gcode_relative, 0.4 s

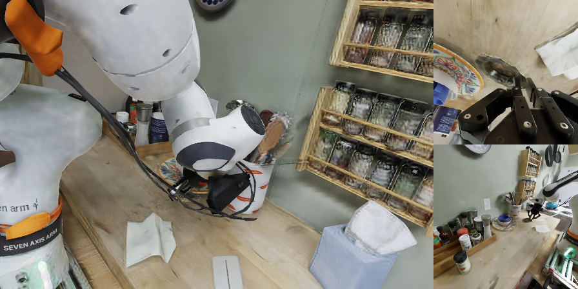R 329 -30 78, 0 57 -82, -98 -18 -12, 16. Camera -84 -513 495, 69 62 -37, 71 -68 17

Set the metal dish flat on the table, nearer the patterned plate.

G91 G1 X-40.2 Y43.1 Z-7.7 A6.1 B-4.2 C14.9 S0.3
